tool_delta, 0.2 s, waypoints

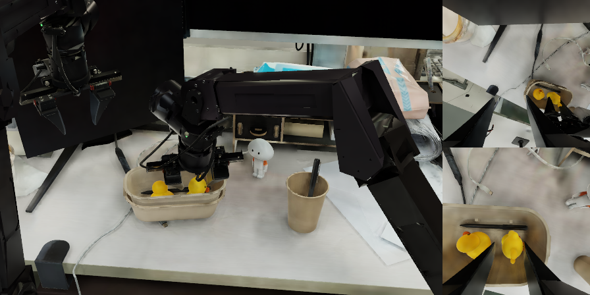R -49 544 695, -8 93 37, 98 0 20, 43. L -251 423 712, -5 99 9, 85 -1 53, 53. Camera 610, 0 55 83, 100 0 0

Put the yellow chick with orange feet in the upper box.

R505501476500500500499 L500500500500500500501
